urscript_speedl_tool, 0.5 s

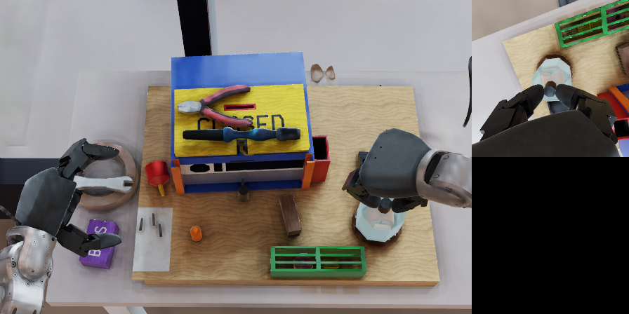R 193 784 324, 13 99 -5, -95 14 30, 15, tips -11 65 125, -11 88 123, -47 34 57. L -166 744 317, 89 41 20, -3 -38 92, 95, tips 36 23 118, 36 134 125, 51 33 44. Camera 892, -1 89 45, 100 1 0

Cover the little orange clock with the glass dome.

speedl(in_tool([-0.001, -0.001, 0.002, 0.00, 0.00, 0.00]), a=5) # right
rq_move(159) # right
set_thumb([-0.002, -0.012, 0.004]) # right
set_index([-0.002, 0.009, 0.003]) # right
set_middle([0.000, 0.000, 0.000]) # right
speedl(in_tool([0.012, -0.039, 0.022, 0.08, 0.39, 0.54]), a=5) # left
rq_move(0) # left
set_thumb([0.000, 0.000, 0.000]) # left
set_index([0.000, 0.000, 0.000]) # left
set_middle([0.000, 0.000, 0.000]) # left
